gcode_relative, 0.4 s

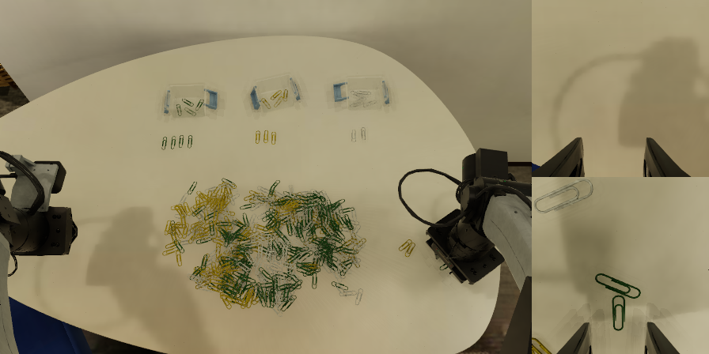R 250 -269 24, -1 0 -100, -82 -57 0, 34. L 265 349 129, 33 -1 -94, 0 -100 0, 40. Camera 3 -5 853, 44 4 -90, 2 -100 -4

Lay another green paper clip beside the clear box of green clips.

T1 G91 G1 X0.6 Y0.5 Z-2.7 A0.0 B0.0 C0.0 S34.3
T2 G91 G1 X0.0 Y0.0 Z0.0 A0.0 B0.0 C0.0 S39.9
